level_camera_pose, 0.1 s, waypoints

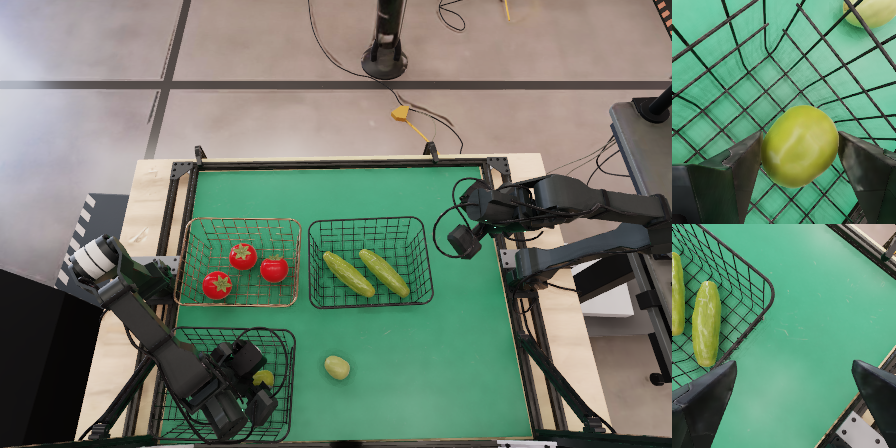R 279 810 383, -30 89 34, 73 -1 68, 79. L -175 967 72, 42 90 9, 69 -26 -68, 50. Camera 1033, -1 90 43, 100 1 0
R570703346470589534573499568079 L456742268542590509569474432050

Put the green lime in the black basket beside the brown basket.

R570702346469589535574499568080 L457748267543590509569473433022
